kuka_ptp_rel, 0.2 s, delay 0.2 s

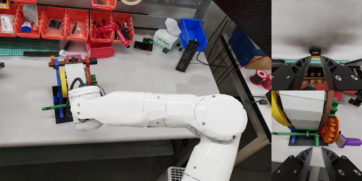R joints 28 -70 -18 -111 166 14 -72, 433 28 105, 51 3 -86, 27 -95 13, 24. L joints -19 -41 55 -63 45 -15 -15, 670 480 17, 67 21 -71, -29 96 1, 23. Camera -15 -8 858, 60 -15 -79, 0 -98 18

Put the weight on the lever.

L: PTP_REL {A1 -2.90, A2 1.25, A3 -0.72, A4 -3.21, A5 -3.41, A6 -1.87, A7 -4.01}
L: GRIP(0.0)
